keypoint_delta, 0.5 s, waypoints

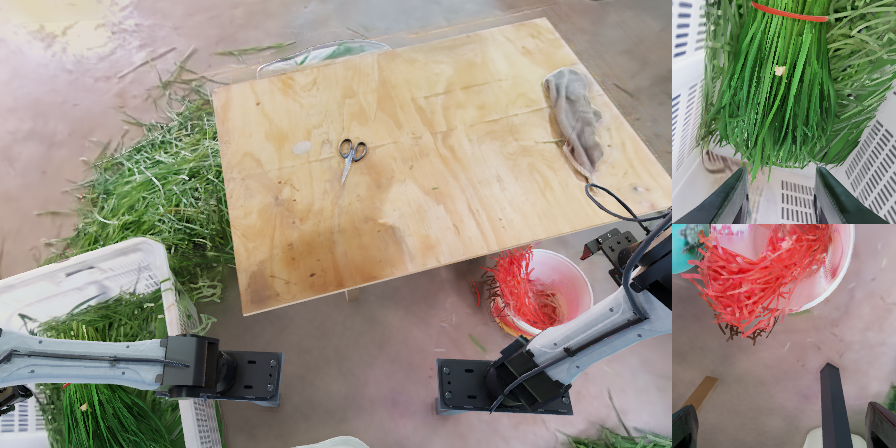R 480 749 277, -7 99 13, 45 14 -88, 82. L -664 832 66, 1 100 0, 78 -1 63, 33. Camera 1220, -4 88 47, 100 4 0

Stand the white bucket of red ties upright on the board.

R543581476515498501495499515 L500500500504500503497500497
